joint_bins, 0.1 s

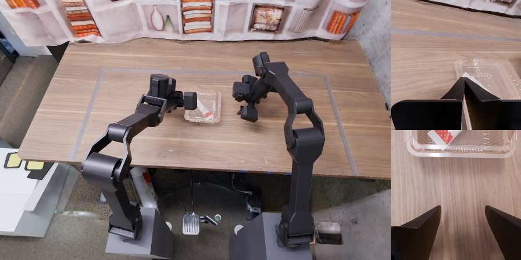R joints 9 130 111 -62 -20 -76, 463 -116 54, 9 36 -93, 99 -7 7, 56. L joints -11 102 59 7 11 -11, 471 120 101, 74 -35 -57, -23 -94 27, 0. Camera -90 43 826, 49 2 -87, 4 -100 0

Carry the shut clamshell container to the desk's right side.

130 128 126 130 128 130 167 131 130 124 135 133 132 0
